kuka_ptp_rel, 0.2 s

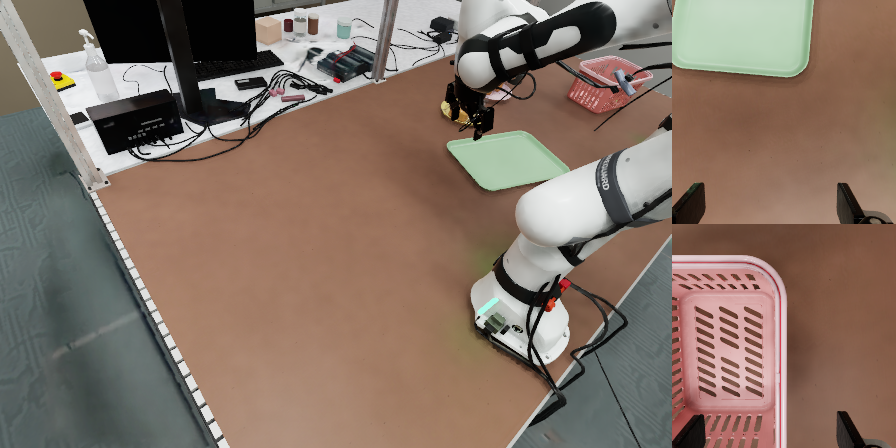R joints -111 -28 74 -127 29 115 -133, 431 -791 271, 0 1 -100, 99 -17 0, 88. L joints -16 -28 -3 -155 -24 127 100, 338 351 253, -7 -30 -95, -97 25 0, 89. Camera -44 1165 767, 47 -48 -75, -63 -77 10

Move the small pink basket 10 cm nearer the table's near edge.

END
